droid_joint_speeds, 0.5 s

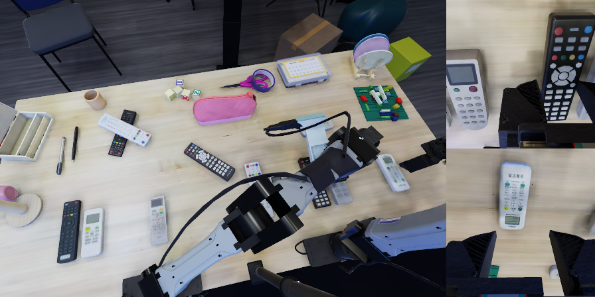R joints -58 100 81 -75 -2 116, 167 -497 112, 1 6 -100, -12 99 6, 74. L joints -68 151 142 -77 3 -68, 189 -241 18, -2 -9 -100, 0 -100 9, 56. Camera 71 74 661, 40 -8 -91, -19 -98 0

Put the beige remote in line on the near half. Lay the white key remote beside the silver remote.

[0.56, 0.04, -0.03, 0.18, 0.02, -0.43, 0.19, 0.17, -0.69, -0.79, 0.29, 0.01, -0.09, 0.37]
